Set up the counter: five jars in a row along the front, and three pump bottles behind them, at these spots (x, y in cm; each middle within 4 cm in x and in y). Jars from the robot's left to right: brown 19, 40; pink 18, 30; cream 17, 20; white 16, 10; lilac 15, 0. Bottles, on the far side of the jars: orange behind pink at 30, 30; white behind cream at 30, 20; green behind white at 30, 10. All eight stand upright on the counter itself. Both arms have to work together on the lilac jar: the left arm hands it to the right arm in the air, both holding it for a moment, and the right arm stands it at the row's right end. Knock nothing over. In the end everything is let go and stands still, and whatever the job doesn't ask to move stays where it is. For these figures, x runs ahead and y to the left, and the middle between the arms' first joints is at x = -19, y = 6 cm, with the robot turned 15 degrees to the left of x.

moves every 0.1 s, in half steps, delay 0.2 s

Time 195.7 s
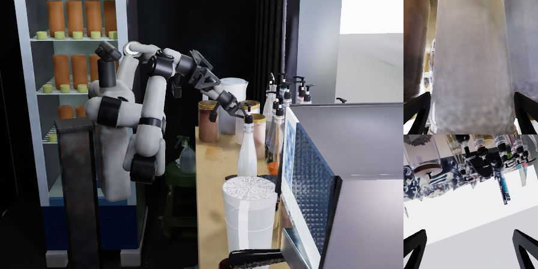C520 R510587628585538536474470592089e457637562 L544654736574565514481500598086e427593754

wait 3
L489494496500502500490
L476486490500506500490
L454478480500516500490
L441472476502520501490
L457476485500514500490
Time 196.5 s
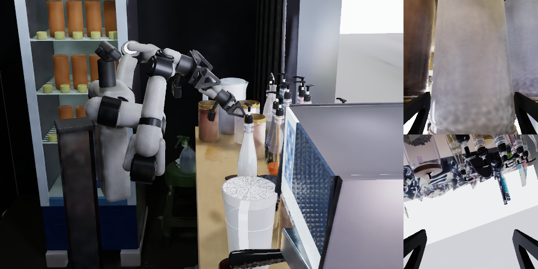C520 R510587628585538536474470592089e457637562 L541652734575565512484501599086e425593755

L460482477501518498490
L450488463501524498490
L444492458500524500490
L455496452500524500490
L464496445501528498490e479532509
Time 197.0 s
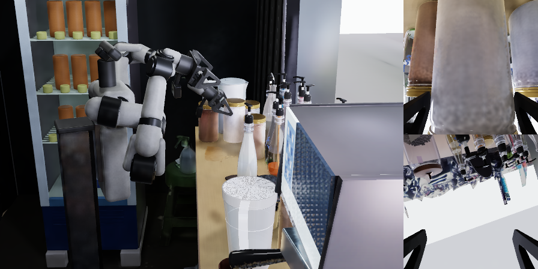C520 R510587628585538536474470592089e457637562 L528649727576565498502500600086e414595759

L470498447501526498490e486532507
L470510447499522502490
L467520442500524504490
L471512437501526503490
L474508440500526500490e506518500
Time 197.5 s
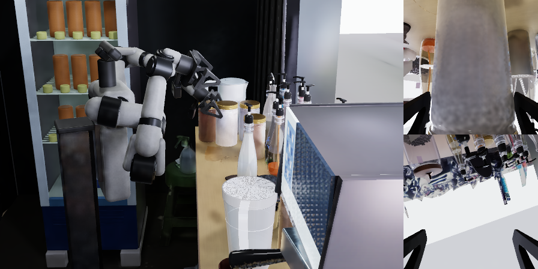C520 R510587628585538536474470592089e457637562 L520648713574564482524501597086e409599760

L474508436500526500490e508520501
L474514440499524502490
L473520444503524503490
L471512432502528501490
L474510436500524500490
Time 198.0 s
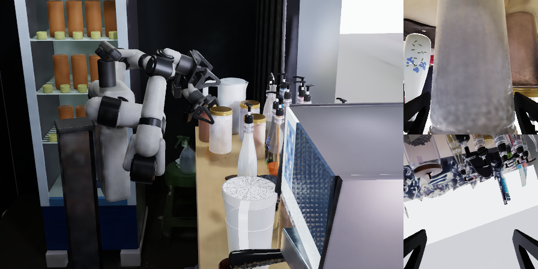C520 R510587628585538536474470592089e457637562 L514649698568564466544501590086e411601760

L475512438499524502490
L473514438501526503490e524504494
L478512448502522501490e521508496
L484520464499514502490
L490526477499510502490
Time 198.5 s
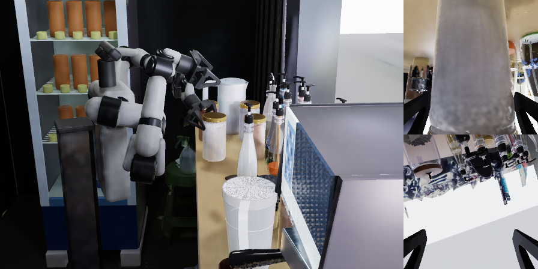C520 R510587628585538536474470592089e457637562 L508650682559564451564500577086e416599758

L490522477500510500490
L491516486
L494516493
L497520497
L497522497
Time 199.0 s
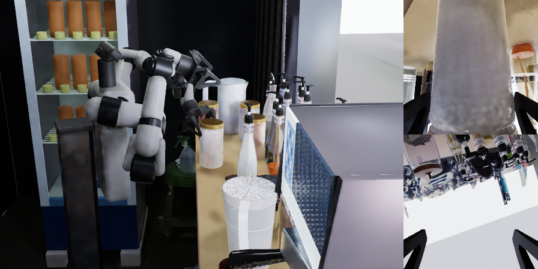C520 R510587628585538536474470592089e457637562 L506654677555565447569500572086e419600758

L496520499
L497522501
L501520503
L499520502
L499514502502498501514
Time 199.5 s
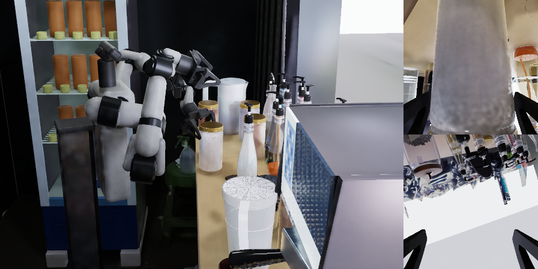C520 R510587628585538536474470592089e457637562 L506657676555564446570501572086e420601758

L501510503e503494499
L501508503
L501506503
L497510501
L497512501
